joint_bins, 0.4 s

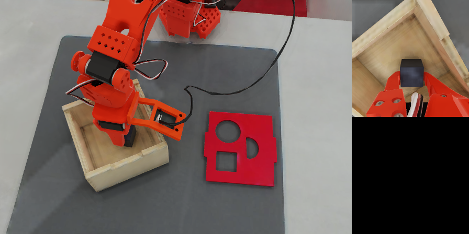R joints 19 25 -6 72 16, 226 -75 33, -1 2 -100, -100 8 1, 28. Camera 428 33 521, -43 -6 -90, -12 99 -1

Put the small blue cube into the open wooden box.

129 131 127 130 128 90
